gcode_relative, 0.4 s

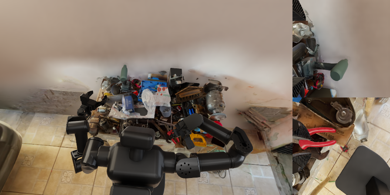R 248 -240 99, 9 12 -99, -53 84 5, 27. L 481 344 241, 94 -22 -27, -24 -97 -1, 105. Camera -149 -42 1258, 53 3 -85, 9 -100 2

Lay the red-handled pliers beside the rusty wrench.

T1 G91 G1 X0.3 Y-0.6 Z17.0 A0.0 B-0.1 C-0.1 S27.1
